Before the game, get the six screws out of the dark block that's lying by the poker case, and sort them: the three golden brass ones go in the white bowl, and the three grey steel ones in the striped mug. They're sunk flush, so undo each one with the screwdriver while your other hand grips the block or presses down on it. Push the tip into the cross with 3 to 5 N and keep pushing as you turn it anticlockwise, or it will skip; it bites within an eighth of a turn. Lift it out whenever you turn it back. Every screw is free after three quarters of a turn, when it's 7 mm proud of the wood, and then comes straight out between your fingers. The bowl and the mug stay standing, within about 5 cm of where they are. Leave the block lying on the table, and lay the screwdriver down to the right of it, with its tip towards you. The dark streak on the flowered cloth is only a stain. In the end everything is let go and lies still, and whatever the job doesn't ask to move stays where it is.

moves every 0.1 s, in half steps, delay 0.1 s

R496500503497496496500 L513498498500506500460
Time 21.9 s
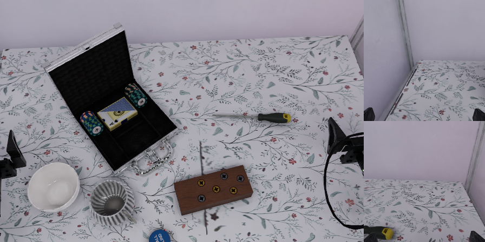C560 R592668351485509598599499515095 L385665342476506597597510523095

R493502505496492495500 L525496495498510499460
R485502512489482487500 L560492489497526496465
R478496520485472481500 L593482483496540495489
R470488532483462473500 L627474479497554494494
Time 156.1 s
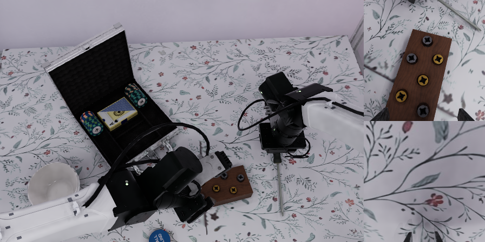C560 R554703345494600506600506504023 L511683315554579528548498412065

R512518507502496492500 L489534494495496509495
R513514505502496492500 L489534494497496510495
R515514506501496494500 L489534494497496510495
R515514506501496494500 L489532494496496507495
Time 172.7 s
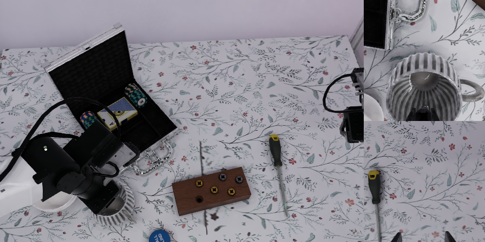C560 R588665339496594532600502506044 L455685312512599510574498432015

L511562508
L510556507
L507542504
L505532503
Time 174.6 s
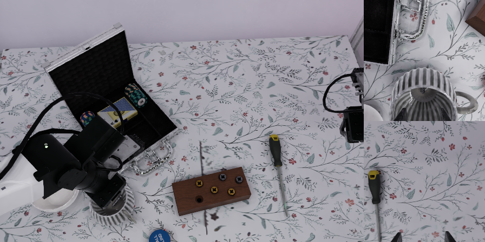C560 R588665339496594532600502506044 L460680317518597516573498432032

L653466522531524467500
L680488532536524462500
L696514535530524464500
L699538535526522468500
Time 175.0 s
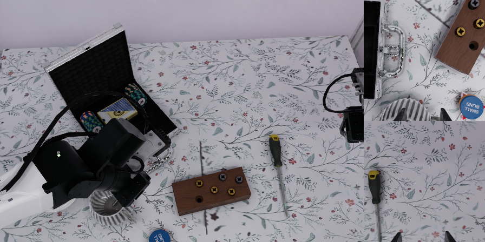C560 R588665339496594532600502506044 L480674318534590526564498423033

L673550528519518476500
L646552523516514479500
L599550518514508482500
L569552516512504486500
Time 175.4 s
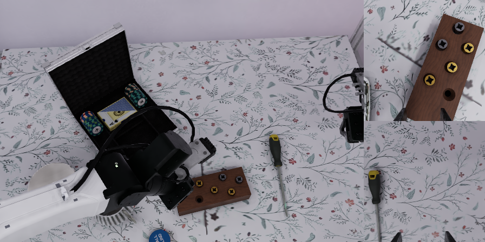C560 R588665339496594532600502506044 L502684321544585528556498417033

L544556512507502490500
L529570506505500496500
L519582499
L514582496
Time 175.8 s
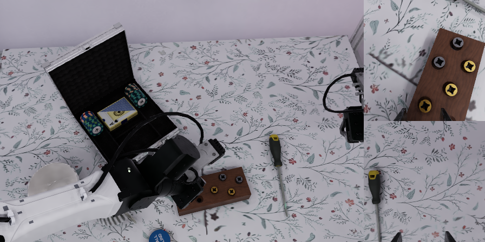C560 R588665339496594532600502506044 L507689323549582531555498417033

L514566496
L514550496
L513524498
L510506498
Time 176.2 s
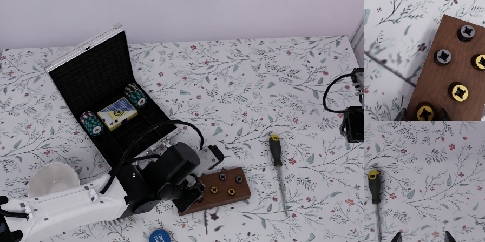C560 R588665339496594532600502506044 L507695323549582531555498417033

L508506497
L508508497
L509508496
L509508496
L509508496
L509508496
L509508496
L508508497
L508506497
L506508501
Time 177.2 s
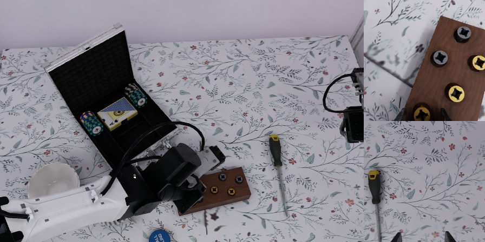C560 R588665339496594532600502506044 L508695323549581531555498416033

L503508504
L501510503
L501510503
L503510504500500500495
L501510503500500500495
L501510503500500500495
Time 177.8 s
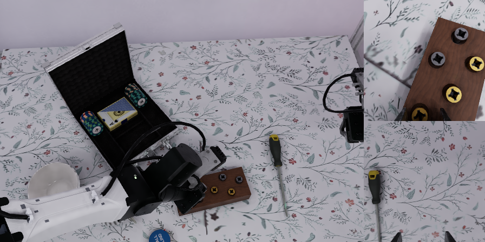C560 R588665339496594532600502506044 L508694322549581531555498416030

L503510504500498500495
L500510504500498500495
L500510504499498502495
L501510503500498500495
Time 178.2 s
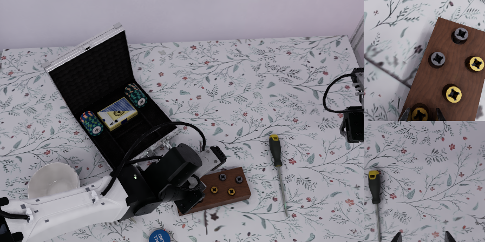C560 R588665339496594532600502506044 L508694322549581531555498416023

L501510503500498500495
L501510503500498500495
L504510502500500500495
L504510502498500499495
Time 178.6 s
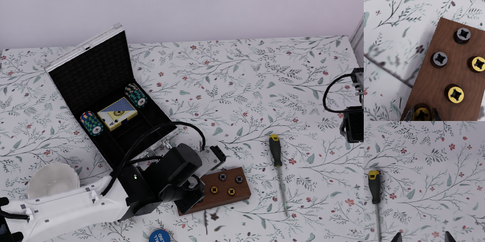C560 R588665339496594532600502506044 L508694323549581532555499417017

L504510500498500499495
L504510500498500499495
L504510500498500499495
L504510500498500499509
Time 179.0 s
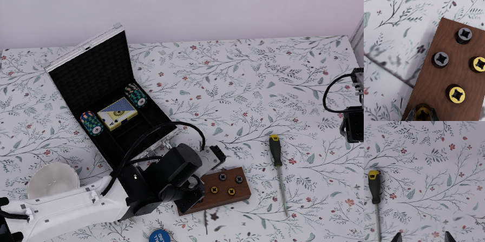C560 R588665339496594532600502506044 L508694323549581532555500417014

L504510500
L504510500
L513474505502500492500
L523438512508500484500
L523424512510500481500
L523410512511502479500
L523392512515502476500
L525372513517502473500
L523348512519502467500
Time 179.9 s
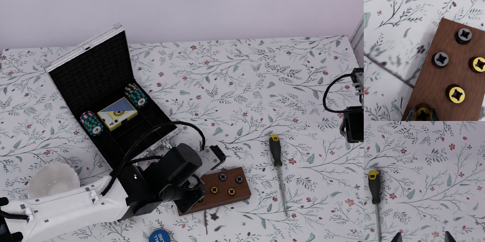C560 R588665339496594533600502506044 L508693323549581532555500417015

L523332512521502464500
L521352511519500467500
L516386508516500474500
L504472502504500493500
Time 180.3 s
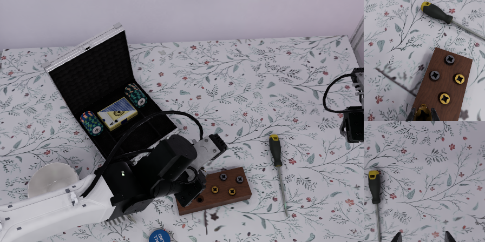C560 R588665339496594533600502506044 L510678324557573537555499416015

L493542496494500508500
L493542496494500508500
L493540496494500508500
L493522496497500505500
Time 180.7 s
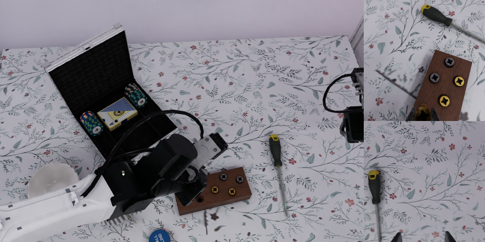C560 R588665339496594533600502506044 L511680324556574536555499417015

L495506497
L495502497
L495502497
L495502497
L495502497
L495502497
L495502497
L495502497
L495502497
L495502497
L495502497
L496500498
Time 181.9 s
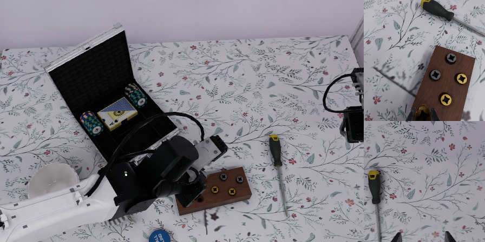C560 R588665339496594533600502506044 L510682324555575536555499417015

L498496499
L500494500
L500494500
L485486503499498502500
L470478505496496503500
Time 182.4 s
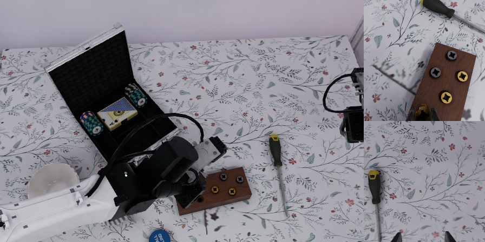C560 R588665339496594533600502506044 L510683324555576535555499417015

L430458513494488508500
L396434517492484511500
L354416529490474511500
L327416536489466512500
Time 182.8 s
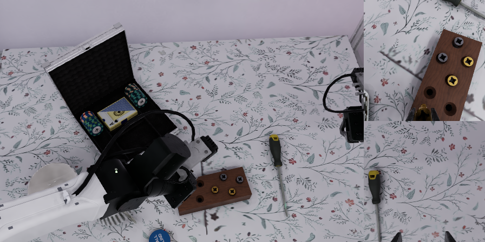C560 R588665339496594533600502506044 L501680324549580534558499419015

L308440530486462513500
L305464522483462516500
L304486508481458515500
L305494497482458513500
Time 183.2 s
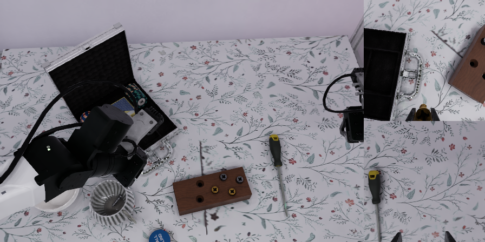C560 R588665339496594533600502506044 L473669331538583539573499432015

L310504479484456509500
L313506469486456509500
L325514464488456505500
L333520466490456506500
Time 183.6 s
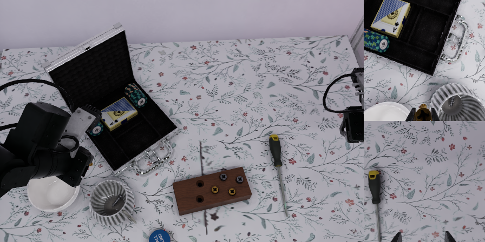C560 R588665339496594533600502506044 L442670328525588540587498450015

L370532472491466504500
L403542478494474503500
L447540488496486503500
L476532499
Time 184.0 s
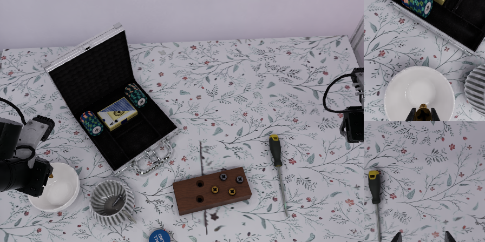C560 R588665339496594533600502506044 L421675323515591539594498467015

L493508512
L498496517507500499500
L496494516507500499500
L495496513
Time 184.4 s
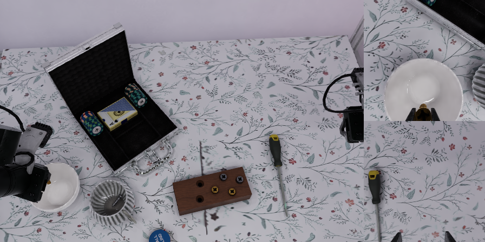C560 R588665339496594533600502506044 L420678322515591539595498468015

L496496512
L494496511
L495496509
L495496509
L495496509
L495496509
L495496509
L495496509
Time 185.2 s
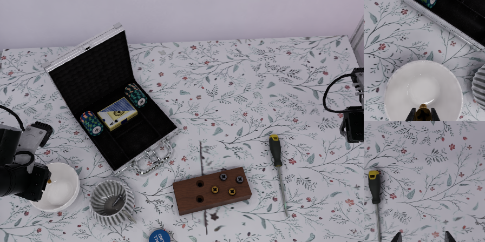C560 R588665339496594533600502506044 L420678323515591539595498468015

L496498507
L497498505
hold
hold
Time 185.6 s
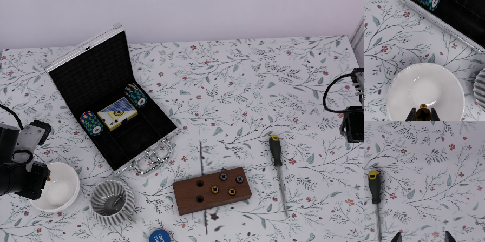C560 R588665339496594533600502506044 L420678324515590541595498469015

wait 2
L500506500
L500512500
L501530498
L501544498
L503562499
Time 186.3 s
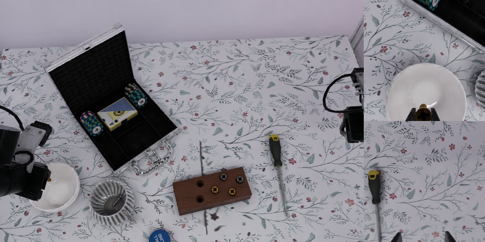C560 R588665339496594533600502506044 L419680323515590541595499468015

L505570503
L506570505
L508564506
L508542511
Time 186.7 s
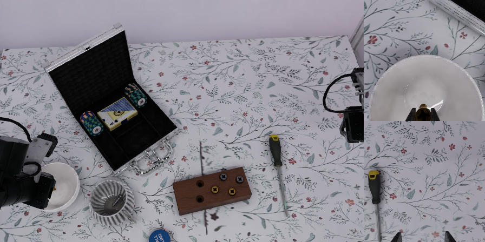C560 R588665339496594533600502506044 L419690322514591539595499468015

L510528512
L508516511
L506512505
L504510500498502499514
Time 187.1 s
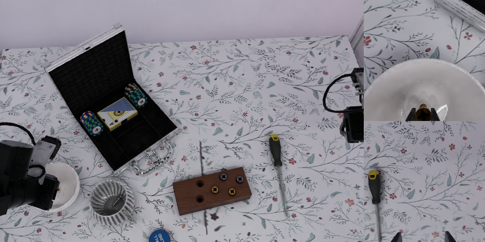C560 R588665339496594533600502506044 L419694323515590541595499468015

L504512497497502501508
L505512496
L503512495
L504512493
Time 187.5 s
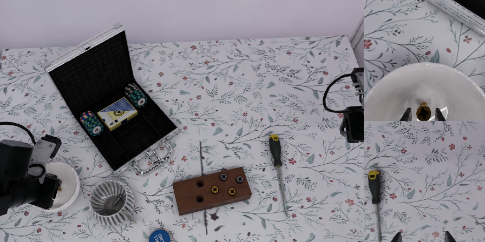C560 R588665339496594533600502506044 L420694324515589542595499468023

L504512493
L504514493
L504502493
L504490493
L504458493
L503424495
L523394503498506499510
L540384505501510498510
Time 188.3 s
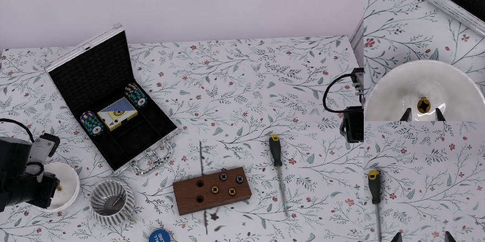C560 R588665339496594533600502506044 L420688324515590541595499468025

L581414500498520499507
L617444496496530500500
L653472501496538500500
L670488513496540500500
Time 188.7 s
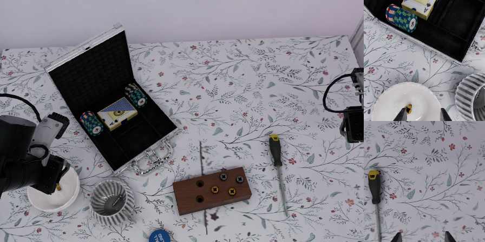C560 R588665339496594533600502506044 L433673327522587544590499456033

L679496513498538499500
L682494510502538496500
L685500496506534492500
L686504485507532490500
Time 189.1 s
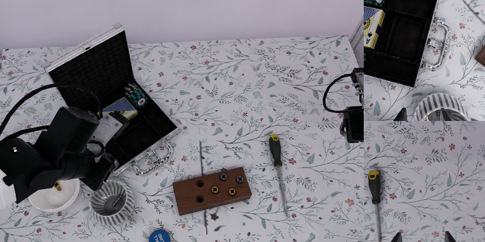C560 R588665339496594533600502506044 L461674328531588536577499436033

L690512474508532489500
L692514470509530487500
L691516472509528487500
L689516471507528486500
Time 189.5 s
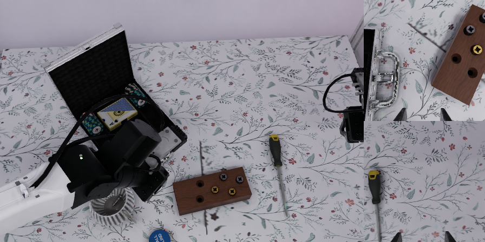C560 R588665339496594533600502506044 L490678323540586531562499422033

L662522477507522486500
L633530480507518488500
L584542486505510491500
L555548495504506493500
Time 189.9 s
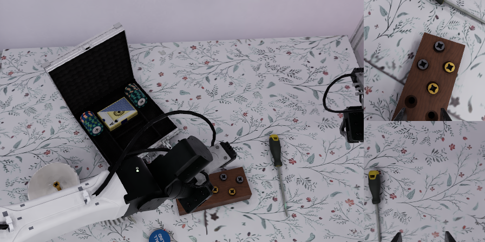C560 R588665339496594533600502506044 L512684319547584528552499414033

L535550498504502493500
L525554500503502495500
L517562493
L514566491
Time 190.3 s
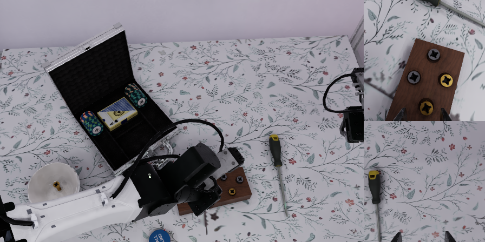C560 R588665339496594533600502506044 L517690320550582529551499414033

L510556489
L512540490
L509516491
L505502491
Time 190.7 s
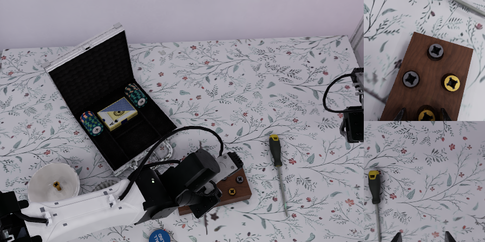C560 R588665339496594533600502506044 L517695320551581529551499414033

L503502490
L503504490
L504504488
L504504488
L504504488
L503504490
L503504490
L503504490
L503504490
L503504490
L504502493
L504502493
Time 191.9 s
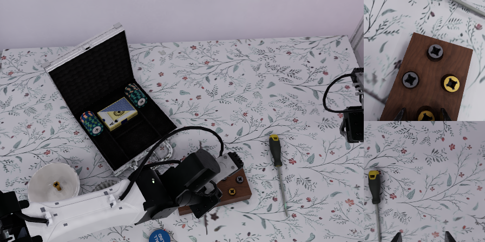C560 R588665339496594533600502506044 L517695320551581529551499414033

L503502495
L503502499
L503502499
L503502499
L503502499
L503502499
L503502499
L503502499
L503502499
L503502499
L503502499
L503502499498500499495
L502502501498500499495
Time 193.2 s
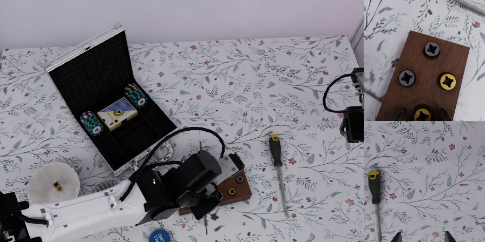C560 R588665339496594533600502506044 L517695319550582528550499413032

L502502501498500499495
L502502501498500499495
L502502501498500499495
L502502501498500499495
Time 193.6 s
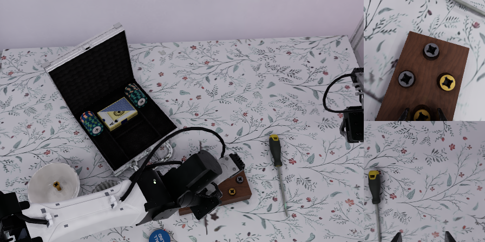C560 R588665339496594533600502506044 L518695319550582528550499413025

L500502500498500499495
L500502500498500499495
L500502500500500500495
L500502500500500500495
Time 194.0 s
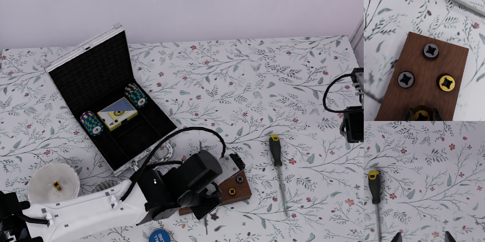C560 R588665339496594533600502506044 L518695319550582528550499413018

L500502500500500500495
L500502500498500499495
L501502498498500499495
L501502498498500499495
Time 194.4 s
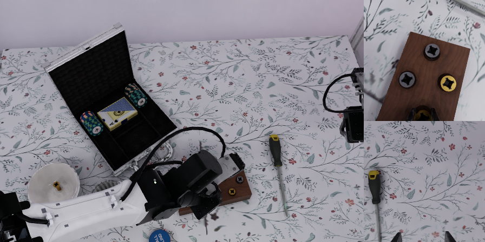C560 R588665339496594533600502506044 L518695319550582529550499414015

L501502498498500499509
hold
hold
L509470505503500490500
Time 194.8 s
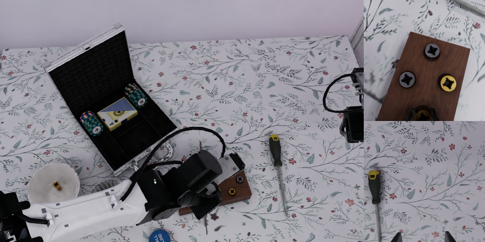C560 R588665339496594533600502506044 L518695319550582529550499414015

L519438510508500484500
L519424510510500481500
L521410511511500479500
L521390511513500475500
L521370511515500472500
L522346509518500466500
L521326511520500463500
L519342510519500465500
L517374511517500473500
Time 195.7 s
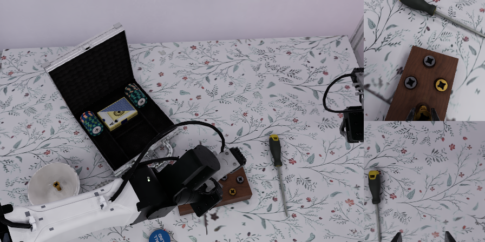C560 R588665339496594533600502506044 L519685319555577530550499413015

L505454507507498490500
L496520503498498504500
L495522502
L495520502
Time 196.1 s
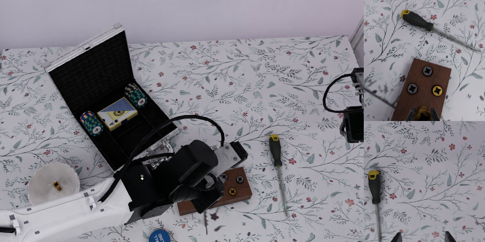C560 R588665339496594533600502506044 L520680319558575532549498413015

L495508502
L496496503
L498492504
L498492504
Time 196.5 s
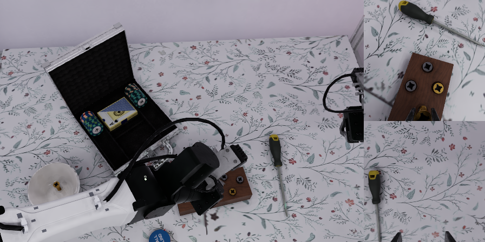C560 R588665339496594533600502506044 L519683319557577530549498413015

L498492504
L498492504
L498492504
L498492504
L498492504
L498492504
L498492504
L483486507502496501500
L470480509501494503500
L433462516496488507500
L398442521494484511500
L356426533492476511500
L329422541491470513500
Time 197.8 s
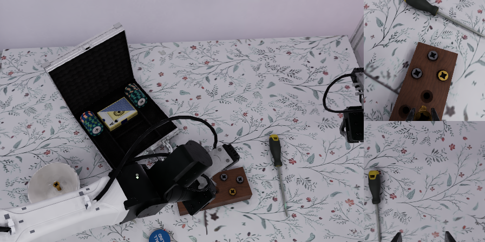C560 R588665339496594533600502506044 L512680320553579530552498415015

L312442539487464516500
L310464531486464518500
L308486521484462518500
L307494514484462518500
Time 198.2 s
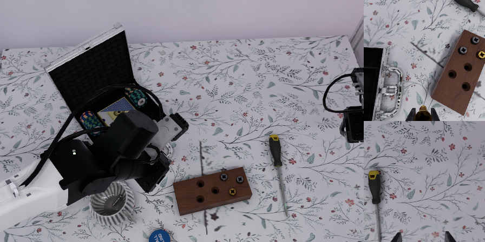C560 R588665339496594533600502506044 L486669328544582537566497425015

L308498500484460517500
L309502490486460513500
L310510475487458511500
L312516467485456510500
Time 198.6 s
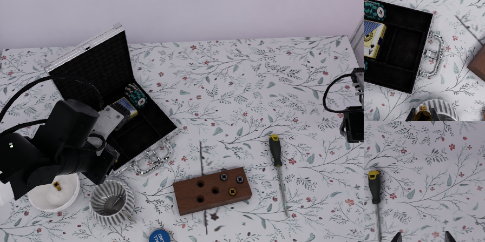C560 R588665339496594533600502506044 L457668330532586540580497441015

L325524464486458509500
L336530463486460509500
L375542468489470508500
L408548474490478506500
